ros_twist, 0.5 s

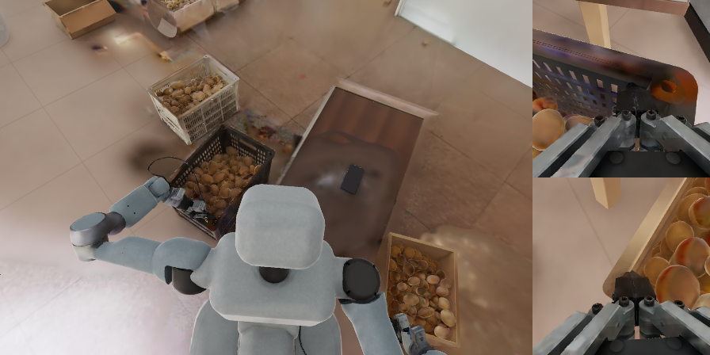R -21 -480 185, 55 21 -81, 37 -93 1, 0. L 316 262 268, -14 -76 -63, -98 18 0, 0. Camera -171 17 1520, 50 2 -86, 7 -100 1

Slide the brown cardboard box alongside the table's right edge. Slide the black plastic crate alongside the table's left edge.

right_twist: {linear: {x: -0.001, y: -0.059, z: 0.005}, angular: {x: -0.11, y: 0.00, z: -0.09}}
right_gripper: {position: 0.000}
left_twist: {linear: {x: 0.027, y: 0.051, z: -0.007}, angular: {x: 0.08, y: -0.02, z: 0.07}}
left_gripper: {position: 0.000}
